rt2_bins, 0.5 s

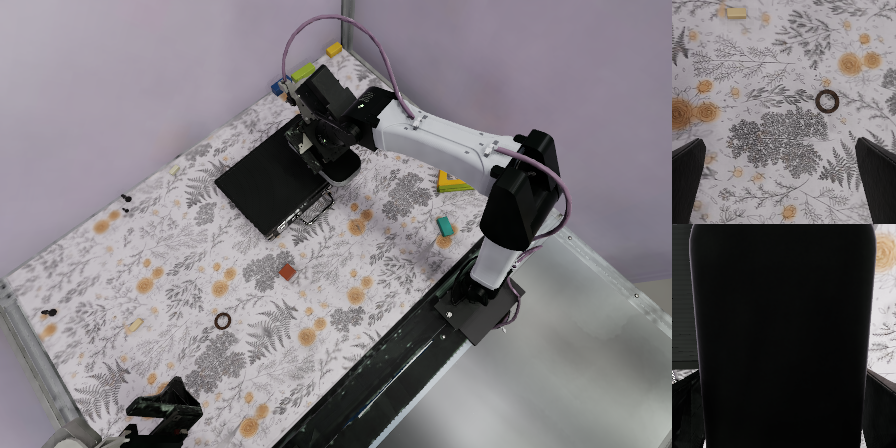R 453 -238 142, 56 2 -83, 4 -100 0, 84. L 254 282 224, 86 -2 -50, 7 -99 15, 94. Camera 152 -10 765, 24 -20 -95, -66 -75 0

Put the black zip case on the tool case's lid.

0 162 130 108 127 128 133 139 128 128 128 128 128 128 0
